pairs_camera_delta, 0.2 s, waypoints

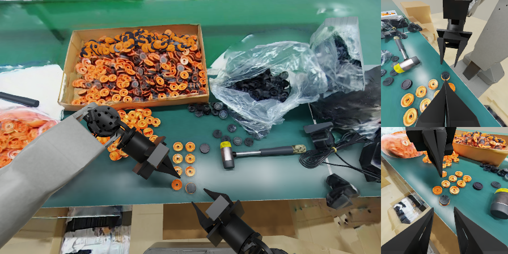R 28 183 484, -61 -37 70, 71 -64 29, 41. L -36 120 476, 73 63 27, -54 77 -34, 0. Camera 547, 0 -40 -92

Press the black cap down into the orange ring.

R: position x=+7 y=+6 z=-5 rotation rx=+0.0 ry=+0.1 rz=-0.2 grip=+1 | L: position x=-5 y=-1 z=+2 rotation rx=-0.4 ry=-0.3 rz=+0.3
